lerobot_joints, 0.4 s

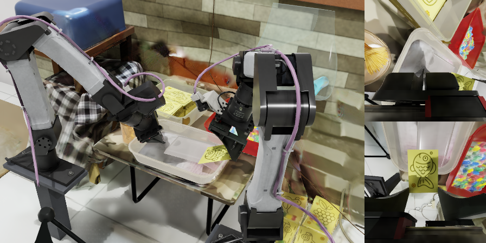R joints 30 87 66 -62 -16 -66, 228 -162 98, -4 29 -96, 99 11 0, 82. L joints -58 83 35 -8 -36 -87, 230 72 39, 73 -7 -68, 41 -75 52, 0. Camera -569 -419 721, 74 39 -55, 48 -88 1
{"right_j1.pos": 29.7, "right_j2.pos": 87.1, "right_j3.pos": 65.6, "right_j4.pos": -61.7, "right_j5.pos": -15.7, "right_j6.pos": -65.8, "right_grip.pos": 94, "left_j1.pos": -58.2, "left_j2.pos": 83.1, "left_j3.pos": 35.0, "left_j4.pos": -8.3, "left_j5.pos": -35.5, "left_j6.pos": -86.8, "left_grip.pos": 0}

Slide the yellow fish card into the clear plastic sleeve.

{"right_j1.pos": 29.7, "right_j2.pos": 87.1, "right_j3.pos": 65.6, "right_j4.pos": -61.7, "right_j5.pos": -15.7, "right_j6.pos": -65.8, "right_grip.pos": 47, "left_j1.pos": -59.5, "left_j2.pos": 82.4, "left_j3.pos": 41.8, "left_j4.pos": -16.8, "left_j5.pos": -36.4, "left_j6.pos": -88.1, "left_grip.pos": 0}
